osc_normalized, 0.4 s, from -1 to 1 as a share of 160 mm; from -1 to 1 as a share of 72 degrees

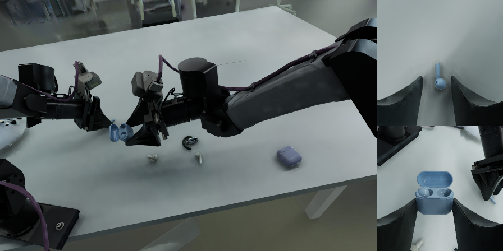R 197 223 100, -39 92 -5, 89 39 24, 45. L 312 379 19, 67 -46 -58, -56 -83 0, 37. Camera -85 -7 427, 68 21 -70, 19 -98 -10

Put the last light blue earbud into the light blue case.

[0.000, 0.000, 0.000, 0.000, 0.000, 0.000, 0.35, 0.010, 0.006, 0.011, 0.000, 0.000, 0.000, 0.19]
